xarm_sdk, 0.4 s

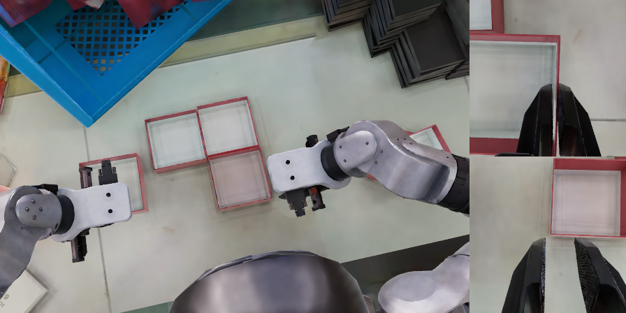R 183 -74 82, -4 57 -82, 100 4 -2, 21. L 194 171 77, 0 -42 -91, -100 2 -1, 2. Camera 105 16 708, 22 -5 -98, -21 -98 0
right.set_servo_cartesian([182.7, -73.5, 82.2, -178.6, -34.7, 91.5])
right.set_gripper_position(221)
left.set_servo_cartesian([193.9, 170.7, 77.5, -179.4, -24.7, -91.6])
left.set_gripper_position(25)

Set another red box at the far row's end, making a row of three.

right.set_servo_cartesian([196.2, -141.5, 92.2, -179.1, -29.3, 94.1])
right.set_gripper_position(232)
left.set_servo_cartesian([178.9, 137.9, 80.2, -180.7, -24.5, -90.0])
left.set_gripper_position(1)
